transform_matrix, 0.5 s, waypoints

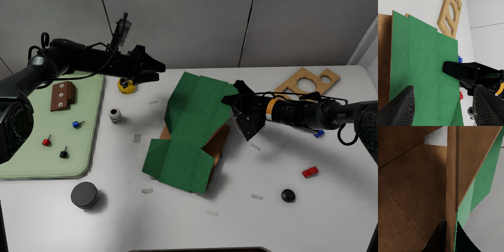R 459 -117 86, 55 70 -46, 17 44 88, 3. L 495 67 171, 15 -90 -41, -18 -43 88, 43. Camera -1 -2 698, 53 -1 -85, -2 -100 0
right matrix: -0.820 0.169 0.547 0.459 0.559 0.443 0.701 -0.117 -0.124 0.880 -0.458 0.086; gripper: 0.003
left matrix: 0.972 -0.179 0.150 0.495 0.060 -0.430 -0.901 0.067 0.226 0.885 -0.407 0.171; gripper: 0.043

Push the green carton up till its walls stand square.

right matrix: -0.824 0.168 0.541 0.457 0.553 0.444 0.705 -0.116 -0.122 0.880 -0.459 0.084; gripper: 0.000
left matrix: 0.972 -0.181 0.152 0.495 0.060 -0.431 -0.900 0.065 0.229 0.884 -0.408 0.171; gripper: 0.042
